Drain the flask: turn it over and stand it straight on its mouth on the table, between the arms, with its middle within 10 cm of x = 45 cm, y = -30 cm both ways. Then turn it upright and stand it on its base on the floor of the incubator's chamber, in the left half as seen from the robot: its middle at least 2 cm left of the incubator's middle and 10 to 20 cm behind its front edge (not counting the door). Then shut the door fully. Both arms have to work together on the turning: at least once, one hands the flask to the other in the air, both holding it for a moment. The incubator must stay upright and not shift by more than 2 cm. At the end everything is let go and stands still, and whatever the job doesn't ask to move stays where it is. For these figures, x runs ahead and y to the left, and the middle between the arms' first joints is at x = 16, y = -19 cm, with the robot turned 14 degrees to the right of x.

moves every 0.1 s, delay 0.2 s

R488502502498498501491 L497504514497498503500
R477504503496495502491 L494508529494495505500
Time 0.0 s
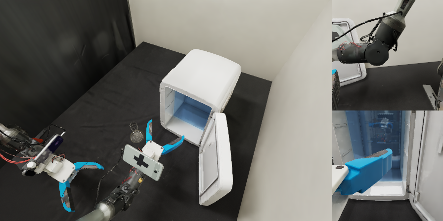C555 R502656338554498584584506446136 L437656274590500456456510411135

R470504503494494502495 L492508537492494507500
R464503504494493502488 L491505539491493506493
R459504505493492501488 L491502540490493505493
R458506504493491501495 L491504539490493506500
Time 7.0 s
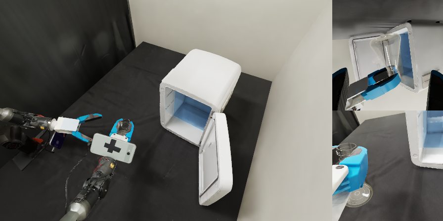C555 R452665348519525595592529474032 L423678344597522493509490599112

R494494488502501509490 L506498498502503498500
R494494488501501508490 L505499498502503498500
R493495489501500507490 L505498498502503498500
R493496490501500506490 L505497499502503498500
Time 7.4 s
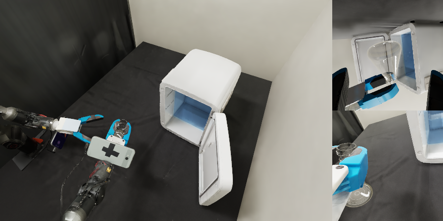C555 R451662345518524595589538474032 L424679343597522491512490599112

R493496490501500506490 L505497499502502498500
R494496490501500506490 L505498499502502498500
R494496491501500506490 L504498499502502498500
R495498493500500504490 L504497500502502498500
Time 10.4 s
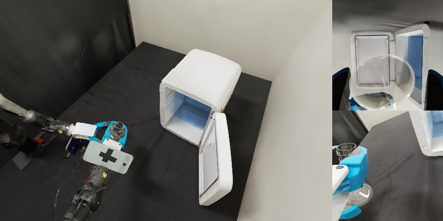C555 R448659342516523596585546474032 L442682337597521488512501599106

L500504500499500502460
L500504501499499502460
L500504501499499502460
L500504501499499502460
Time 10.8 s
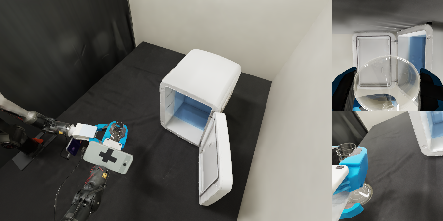C555 R448659342516523596585545474032 L442682336597521487513502599087

L500504503
L500503502
L499503502
R499498501 L499502502
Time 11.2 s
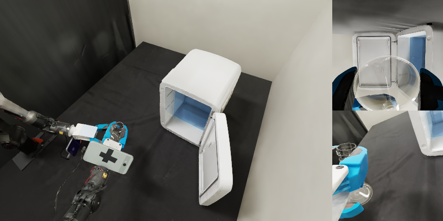C555 R448660341516524596585545474032 L442683336597522487513502599087

R499498501 L499501502
R499498501
R500498501
R500498501
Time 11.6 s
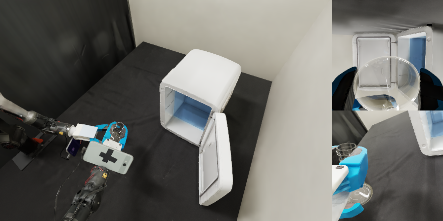C555 R448660341516524596585545474032 L442683336597522487513502599087

R500498501
R500498501
R500498501
R500498501
R500498501
R500498501501500501540
R500498501501500501540
R500499501501500500540
R501505499498500497525 L501496495
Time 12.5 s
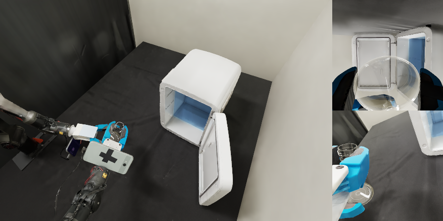C555 R448658342516522596584548475059 L442684338596524490510503599087

R501508498497500497509 L501495492501503498490
R502508498497500498500 L501495493501503498490
R502507498 L501495494501503498490
R502506499 L501496495
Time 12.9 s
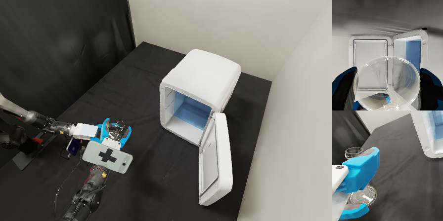C555 R448658342516521596585547476084 L442684338596524490510503599087

R501504499 L501497497
R506490493499502500500
R512477487500503500500
R512472487500504500500
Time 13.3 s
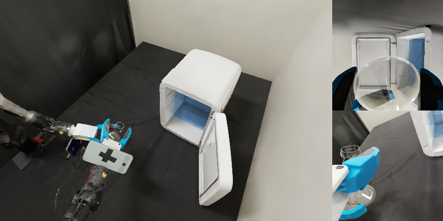C555 R448659341516524596585546475084 L442683336597523488512503599087

R521473483502506498500 L497495501505500502490
R527480478502507496500 L494489502511500503490
R528486478502507496500 L493488502513500504490
R530494476501508494500 L493488502515500505490
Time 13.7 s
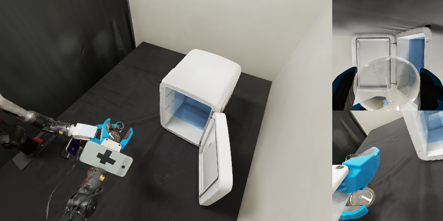C555 R454650336522522595584545470084 L441682337596524489512500599087

R531501474501508493500 L493487501516500505490
R530504475501508492500 L493487502515500505490
R532503475502509492494 L496492502525504502490
R531499476502509491494 L498496502532508500490
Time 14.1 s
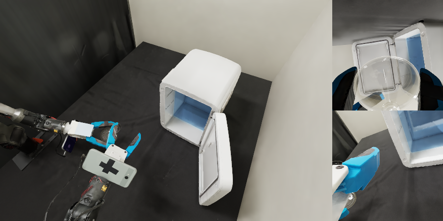C555 R464650328532520593584540463084 L439678337595531492514484598087

R530497477502509491500 L500498501536510498490
R521496484502506494500 L500497501526507498490
R518497486502505496500 L500497501523506498490
R516497487502505496500 L500498501520506499490
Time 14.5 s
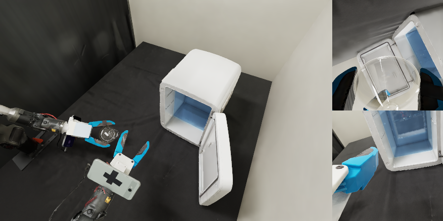C555 R472650322540516590584533456078 L438678337594533493522456587086

R514497488502505496500 L500498501519505499490
R512497490502504496500 L499499501516505499490
R512496491502504497500 L500499501514504499490
R510496492502503498500 L500499501512503499490
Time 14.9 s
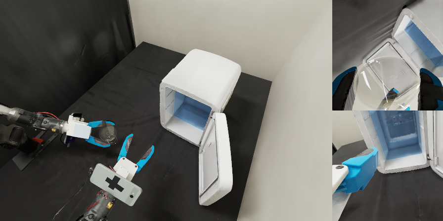C555 R477651318546514588583529452078 L438678337594533493528436572086

R508496492502503497500 L500499500511503499490
R508497493502503497500 L500499501510502499490
R508497493502503497500 L500500501509502499490
R507496494502502498500 L499500501507502499490
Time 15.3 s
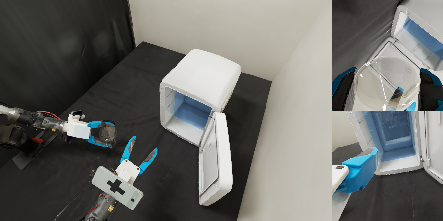C555 R480651316549513586582528449078 L438677337594533493530427562086

R505496495 L499501501523507498490
R502496497 L499502501541512497490
R500497499 L499503500555516497490
R499497499 L499502500560518496490
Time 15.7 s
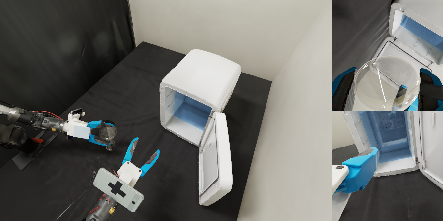C555 R482651315551512585581527448078 L438677338594532494532415542086

R500497499 L499502500561518496490
R500497499 L499502500561518496490
R500498499 L500501499561519496490
L500500500561519496490
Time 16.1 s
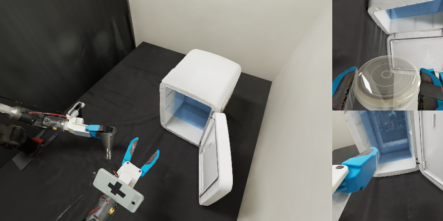C555 R482650315551511585581527448078 L438677338594533494530409472086

L501499500561519496490
L501499501561518495490
L500500503562518495490
L500499503562518495490
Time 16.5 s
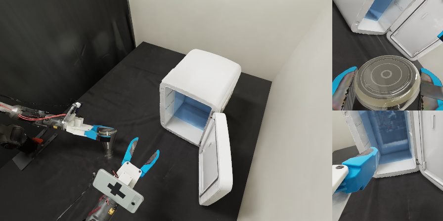C555 R482650314551510585581527448078 L438677337594532493512447416086

L501498503542512497490
L501498503523505499490
L500498503508501500490
L500498504
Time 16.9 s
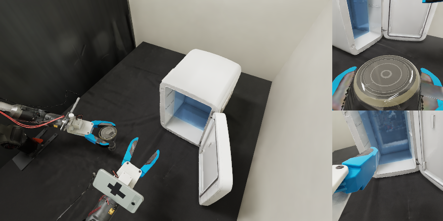C555 R482650314551510585581527448078 L438678338594532493494496400086

L500497503
L500497502
L500498502
L500499502
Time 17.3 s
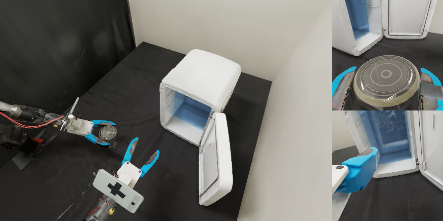C555 R482650314551510585581527448078 L438677338594532494494498400086

hold
hold
L500509500503500497490
L500516500505500494490
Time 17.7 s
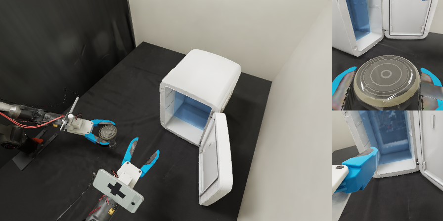C555 R482650314551510585581527448078 L438677339594532494495498400086

L500519500505500493490
L499519499504500495490
L499515498503500496490
L499512497502500497490
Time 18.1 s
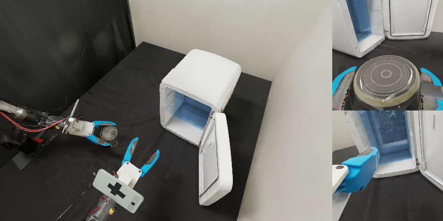C555 R482650314551510585581527448078 L439682339596527496495504400086

L498509497
L497510498
L497511498
L497510497
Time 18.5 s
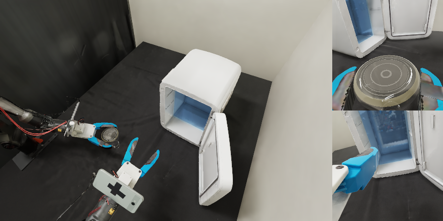C555 R482650314551510585581527448078 L439684339597525497495506400086

L497508498
L498505498
L497505498499500500540
L497505498499500500540
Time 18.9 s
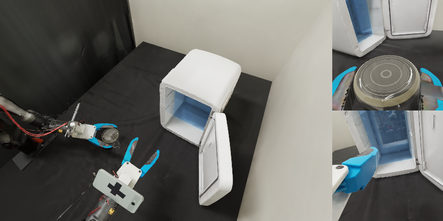C555 R482650314551510585581527448078 L439686339597525497495506400086

L497505497499500500536
L497506497500500501517
L498505498
L499503500
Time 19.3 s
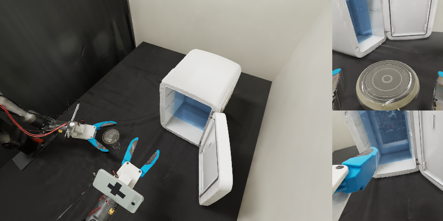C555 R482650314551510585581527448078 L439686339597524497495506400127

L499502500
hold
L502499500
L504497500
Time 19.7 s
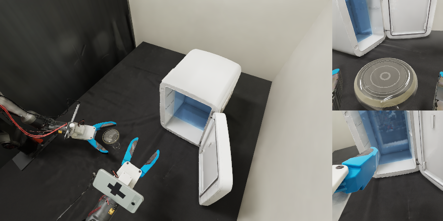C555 R482650314551510585581527448078 L438687339597524497495506400129

L504497500
L504497501
L503497501
L503496501
L503496501
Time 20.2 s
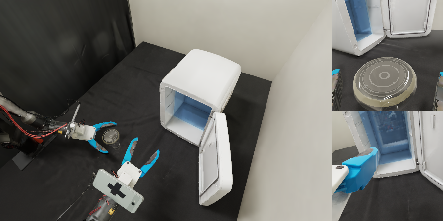C555 R482650314551510585581527448078 L438687338597525497495506400129

L503496501
L502496500
L501497500
L501498500
hold
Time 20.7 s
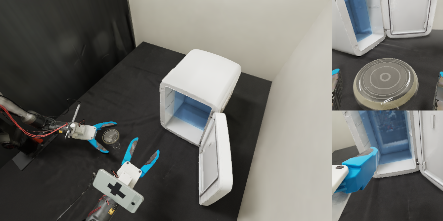C555 R482650314551510585581527448078 L439686339597525497495507400129

hold
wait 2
L500500500500500500460
L500500500500500500460
L500500500500500500460
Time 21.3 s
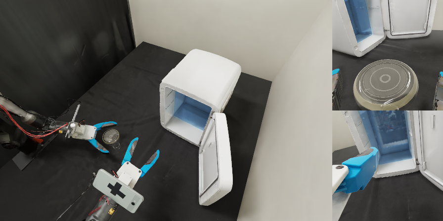C555 R482650314551510585581527448078 L439686339597525497495507400115

L500500500500500500460
L500500500500500500460
L500500500500500500460
L500500500500500500460
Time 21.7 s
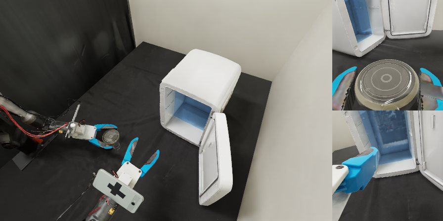C555 R482650314551510585581527448078 L439686339597525497495507400086

L500489500499500500490
L500479500498500500490
L503476499492500498490
L505478499487500497490
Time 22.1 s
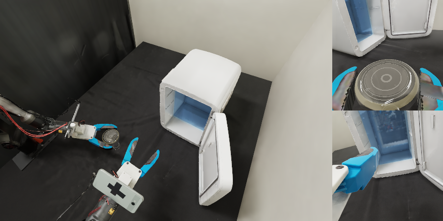C555 R482650314551510585581527448078 L439684339597525498496506400086

L505485498484500496490
L506488499483499496490
L504490499468496498490
L503493499453493500490
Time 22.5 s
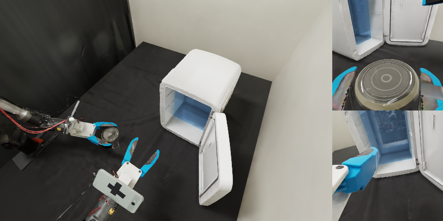C555 R482650314551510585581527448078 L440679338597522495497491400086

L502495500441491502490
L501497500437490503490
L500498501436490504490
L499499501436489504490
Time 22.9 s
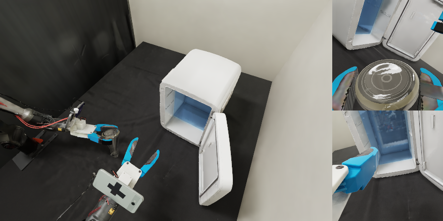C555 R482650314551510585581527448078 L442677338598520494507440421086

L499500500435489504490
L499501500435489504490
L499501500435490504490
L499501500435490504490
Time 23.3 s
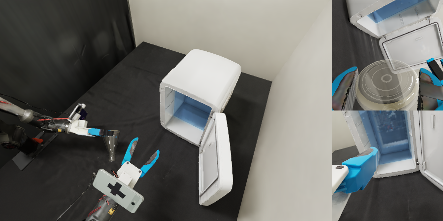C555 R482650314551510585581527448078 L442677338598520494519404480086

L499501500435490504490
L498502500435490505490
R485500501501496502500 L498501500435489505490
R470500502502493503500 L498501500436489505490
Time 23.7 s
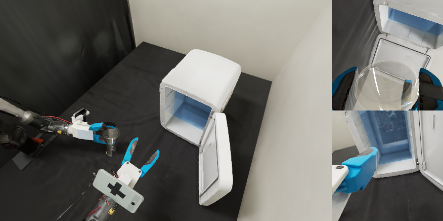C555 R482650314551510585581527448078 L442677338598520493521416550086

R473500501501494503500 L498501500456493503490
R469503503500492503500 L498501501460493503490
R465504504501491505500 L498500500460493503490
R464504504501490505500 L499499500460494503490
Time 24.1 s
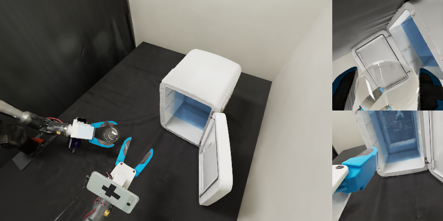C555 R474649315545509589584530454078 L442678337598520493515458589086

R461503507501489505500 L499499500474496501490
R462503509501489506500 L500498500488498500490
R463503510501489505500 L500496499497500499490
R475503507500493504500 L500497500
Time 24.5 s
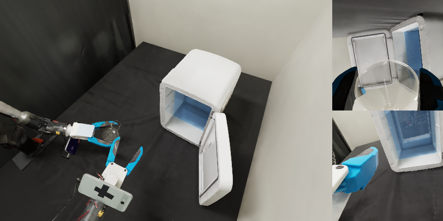C555 R462649317534509594587535465078 L441678337598521493509490599086

R480501507500494503500 L500497500
R482501508501495502500 L500497500
R483501508501495503500 L500497499
R486499507501496502500 L500497499
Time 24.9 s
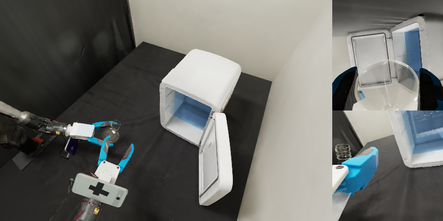C555 R454649319526509596588538473078 L441678337598521493509491599086

R489503507500496502500 L500497499
R489504507499497502500 L500497500
R489503507499497502500 L500498500
R490502506499497501500
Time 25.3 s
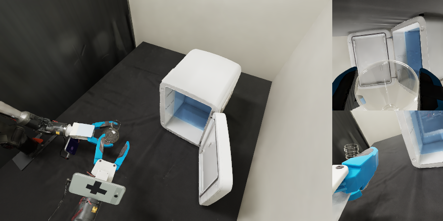C555 R450648320521508597588541477078 L441678337598520493509491599086

R492502507500497502500
R494500506
R495499505
R497500504
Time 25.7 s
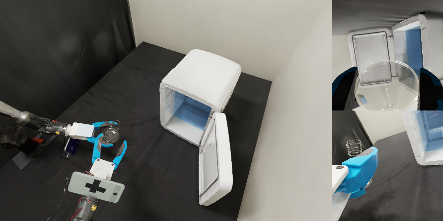C555 R447649321518508598588543480078 L441677337598520492510491599086

R499500503
R499500503
R500501503
R499500503
R499499502
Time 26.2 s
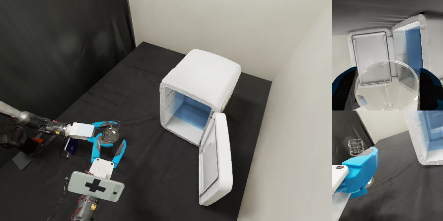C555 R447649322518508598588543480078 L441677337598520492510491599086

R499498501
hold
hold
hold
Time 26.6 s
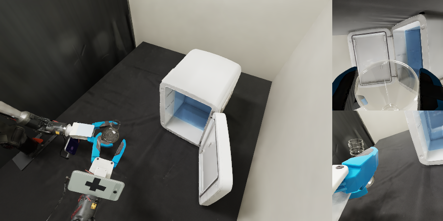C555 R447649322518508598588543480078 L441677337598520492510491599086

hold
R500503512499500500500
R499505523497499500500
R499506530497499500493
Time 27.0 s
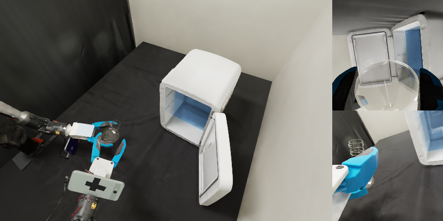C555 R447649323518508598588543480078 L441677337598520492510491599086

R499505529498499500493
R499506525498499500500
R500502515
R501501512500499500491
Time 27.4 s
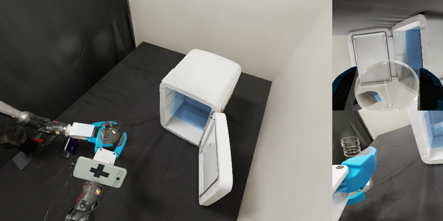C555 R446653333517513598588542479072 L441677337598520492510491599086

R501501511500499500490
R500501511500499500495
R501500510
R502500509
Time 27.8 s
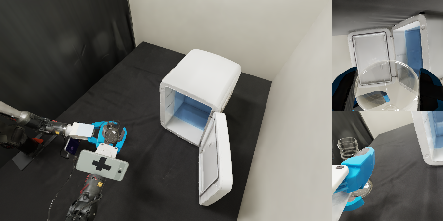C555 R446653337515514598589542480063 L441677337598520492510491599086

R502500508
R502501508
R501501507
R501500504500500500460
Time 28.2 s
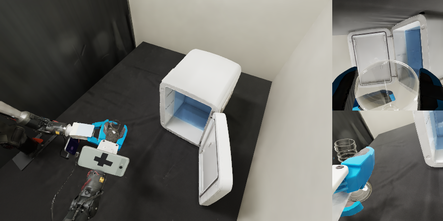C555 R446654340515514598589542480062 L441677337598520492510491599086

R501499502500500500460
R501499500500500500460
R501500499499500500468
R501500499499500500469
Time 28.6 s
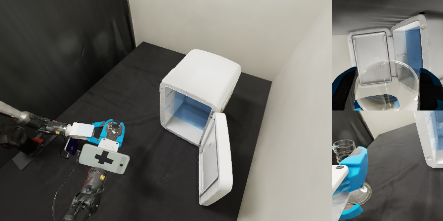C555 R446654341515514598589542480033 L441677337598520492510491599086

R501500499500500500469
R501501499
hold
hold
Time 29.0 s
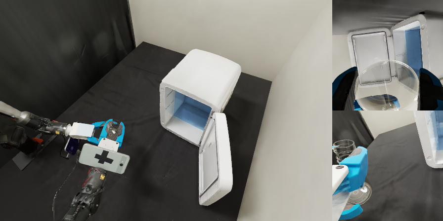C555 R446654342515514598589542480033 L441677337598519492510491599086

hold
hold
L500500500500500500533
L500500500500500500533
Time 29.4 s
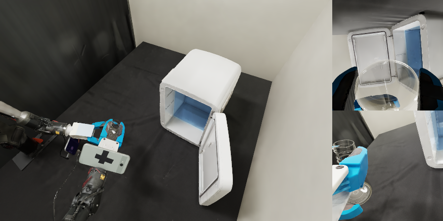C555 R446654342515514598589542481033 L441677337598519492510491599086

L500501500500500500526
R499498501 L500500500500500500507
R499497501
R499497501
